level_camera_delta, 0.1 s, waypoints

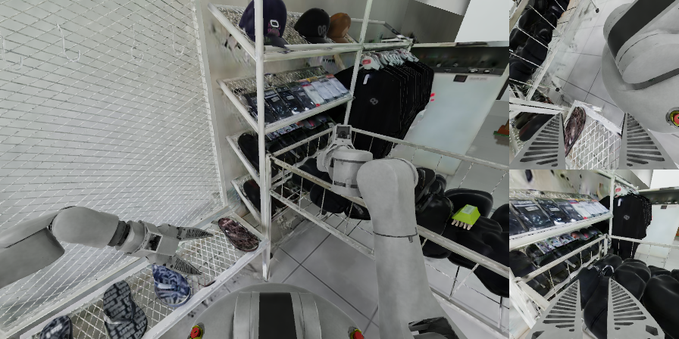R 252 334 640, 23 37 90, 97 0 -24, 47. L -178 538 412, 59 74 33, -24 55 -80, 101. Base. Camera 814, -2 51 86, 100 4 0

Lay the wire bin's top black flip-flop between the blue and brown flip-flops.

R500499500500500500501 L499499501500500500501 B497503478
